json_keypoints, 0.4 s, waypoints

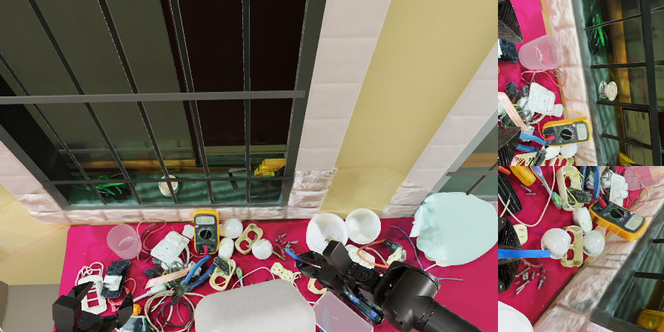R 366 -143 109, 48 58 -66, 77 -64 -1, 8. L 277 329 234, 80 -23 -56, -28 -96 0, 92. Camera 7 0 1334, 47 -1 -88, -2 -100 -1
{"right": {"points": [308.6, -212.3, 188.1, 355.2, -133.9, 108.8, 376.6, -151.8, 108.6]}, "left": {"points": [181.0, 356.8, 300.5, 260.7, 274.8, 233.5, 292.5, 382.6, 233.6]}}

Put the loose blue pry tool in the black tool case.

{"right": {"points": [254.0, -343.5, 191.0, 297.3, -284.8, 95.2, 311.7, -298.7, 95.2]}}
